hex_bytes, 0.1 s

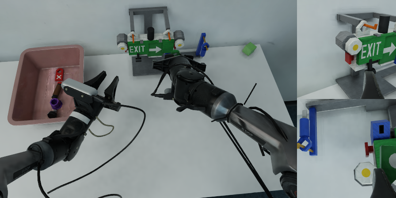R 81 515 397, -3 58 82, -100 -6 0, 27. L -113 516 328, 43 3 90, 90 1 -43, 36. Camera 703, 0 89 45, 100 0 0

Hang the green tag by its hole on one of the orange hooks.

7CC8178137E77F57CFD82800800800800800800A2E
